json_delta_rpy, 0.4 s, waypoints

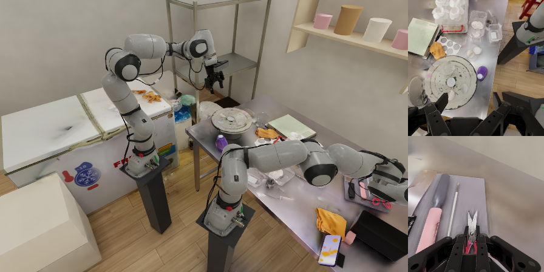R 549 -961 28, 65 3 -76, 20 -97 13, 18. L 433 57 395, -3 -34 -94, -100 9 0, 90. Camera -587 -560 1066, 62 43 -66, 58 -82 0

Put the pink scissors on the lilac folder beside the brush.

{"right": {"position": {"x": -0.1, "y": -0.7, "z": -1.4}, "rotation": {"roll": 0.0, "pitch": -0.2, "yaw": 0.0}, "grip": 0.33}, "left": {"rotation": {"roll": 0.1, "pitch": 0.1, "yaw": 0.1}}}
